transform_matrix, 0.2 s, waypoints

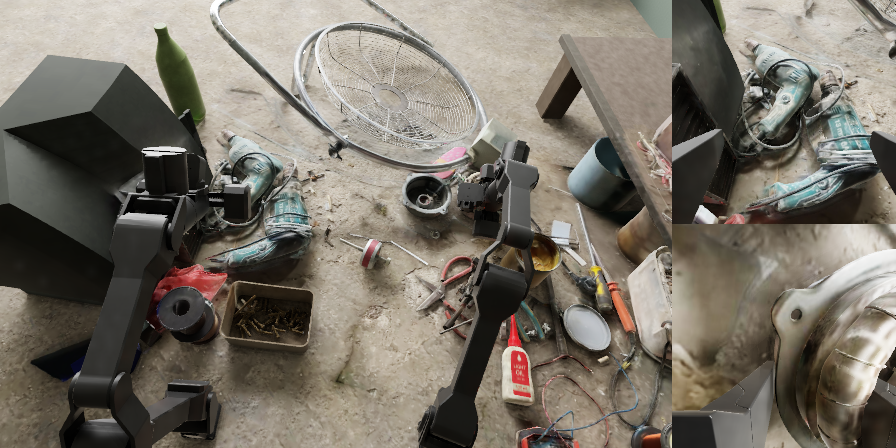R 541 -375 47, 32 -4 -95, 94 -13 32, 31. L 355 237 294, 78 2 -62, 2 -100 0, 86. Camera -85 -18 898, 54 2 -84, 7 -100 3
right matrix: 0.132 0.938 0.320 0.541 0.991 -0.126 -0.038 -0.375 0.005 0.322 -0.947 0.047; gripper: 0.031
left matrix: 0.620 0.022 0.785 0.355 0.016 -1.000 0.016 0.237 0.785 0.003 -0.620 0.294; gripper: 0.086

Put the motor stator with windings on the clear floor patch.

right matrix: 0.119 0.939 0.323 0.520 0.993 -0.116 -0.027 -0.367 0.012 0.324 -0.946 0.097; gripper: 0.000
left matrix: 0.619 0.023 0.785 0.355 0.016 -1.000 0.017 0.237 0.785 0.002 -0.620 0.294
